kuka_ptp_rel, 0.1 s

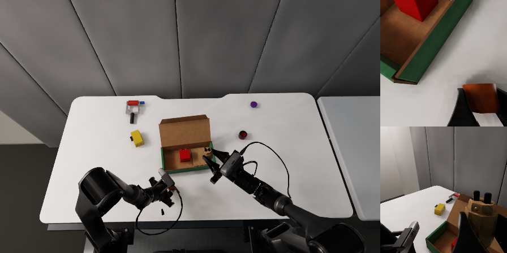R joints 25 74 -17 -31 -50 20, 262 -68 269, 64 76 -7, 76 -65 -6, 32. L joints -44 104 -19 -2 -29 9, 203 84 18, 37 -43 -82, -76 -65 0, 31. Camera -46 5 1025, 49 -1 -87, 0 -100 1

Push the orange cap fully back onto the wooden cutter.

R: GRIP(18.8)
L: PTP_REL {A1 0.00, A2 -0.66, A3 0.17, A4 0.04, A5 0.14, A6 -1.12}
L: GRIP(19.0)
